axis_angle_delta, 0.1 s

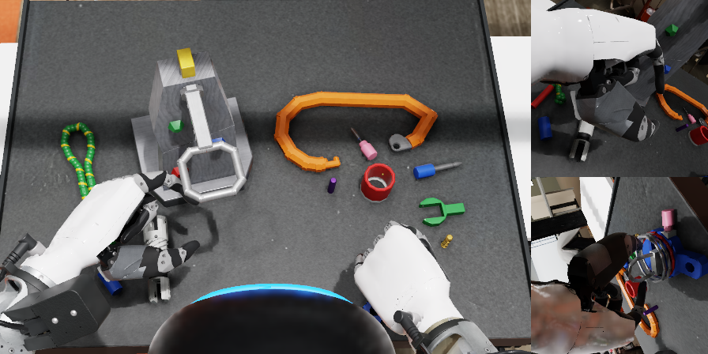R 249 -164 58, 38 -32 -87, 66 75 2, 48, tips 5 69 185, -5 133 181, -14 82 116, -32 84 115, -51 89 116. L 286 68 132, 13 -90 -41, -97 -3 -25, 37, tips -3 -71 184, -12 -126 180, -21 -81 116, -38 -83 114, -56 -87 113. Camera 2 17 861, 42 -3 -91, -1 -100 3

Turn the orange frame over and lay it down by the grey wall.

right position: -0.8 0.6 1.6; rotation: 0.44 0.89 -0.14 0.4; gripper: 5.4; thumb: 0.0 0.0 0.0; index: 0.0 0.0 0.0; middle: 0.0 0.0 0.0
left position: 0.0 0.0 0.0; gripper: 4.4; thumb: 0.0 -0.1 0.0; index: 0.0 0.0 0.0
